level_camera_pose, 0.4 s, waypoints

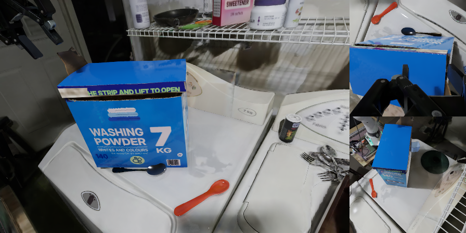R -263 76 385, 40 91 -4, -91 40 7, 55. Camera 446, -5 57 82, 100 8 0
R434519346540591496409540507055

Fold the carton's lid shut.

R428510343540592497408540506083
